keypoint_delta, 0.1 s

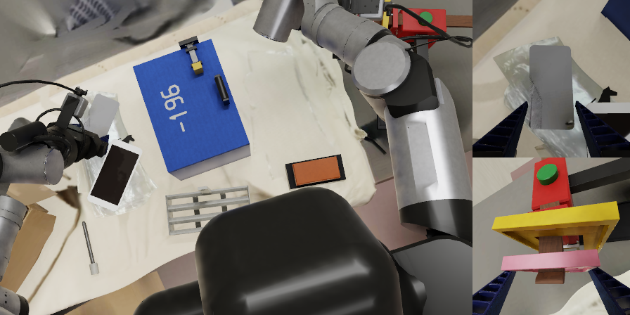R 271 980 461, 72 66 20, -2 31 -95, 101. L -336 1115 251, 19 87 46, 93 -1 -36, 70. Camera 1110, 0 99 17, 100 0 0

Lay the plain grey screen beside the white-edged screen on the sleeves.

R500499500501498505501501496 L501490500495501501503500498
